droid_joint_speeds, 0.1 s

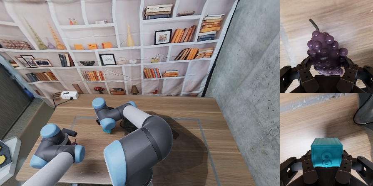R joints -150 -64 100 -126 -90 46, 457 171 72, 0 0 -100, -27 -96 0, 51. L joints -181 -104 147 -133 -90 17, 285 380 66, 0 -1 -100, -29 -96 1, 66. Camera -43 -66 966, 69 -1 -72, -1 -100 0

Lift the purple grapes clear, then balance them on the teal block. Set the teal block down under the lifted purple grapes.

[0.19, -0.03, 0.04, 0.00, 0.00, 0.19, 0.40, 0.47, 0.27, -0.20, -0.06, 0.00, 0.47, 0.69]
